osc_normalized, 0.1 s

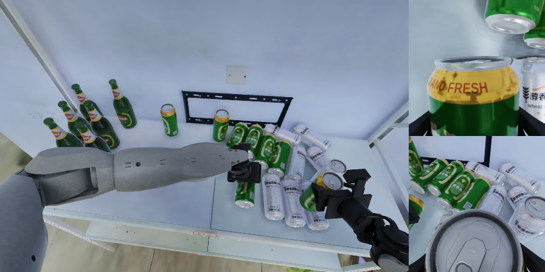R 441 -243 225, 85 18 -50, 21 -98 1, 67. L 513 -39 77, 25 -28 -93, -7 -96 27, 67. Base. Head 8 52. Camera 149 68 767, 61 9 -79, 15 -99 0

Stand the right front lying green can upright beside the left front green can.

[0.000, 0.000, 0.000, 0.000, 0.000, 0.000, 0.43, 0.003, -0.005, 0.009, -0.005, -0.001, 0.000, 0.42, 0.000, 0.000, 0.000, 0.000, 0.000]
